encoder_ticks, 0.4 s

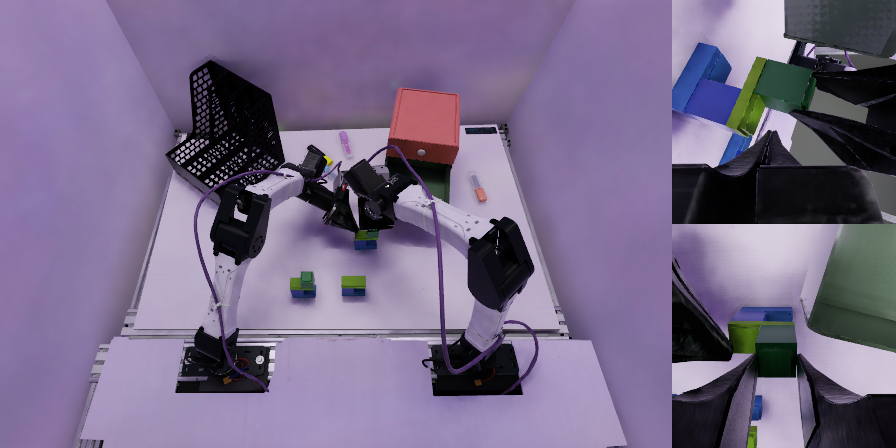R joints 40 103 84 -48 17 35, 321 -70 110, 47 2 -88, 4 -100 0, 31. L joints -25 133 99 -42 70 -17, 327 -24 90, -31 -89 -34, -9 -33 94, 0. Camera -185 8 952, 52 2 -86, 0 -100 -2
2504,3217,3001,1501,2237,2443,31,1764,3561,3179,1567,2841,1859,0

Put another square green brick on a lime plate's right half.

2505,3219,3003,1490,2239,2443,46,1781,3537,3175,1537,2833,1875,0
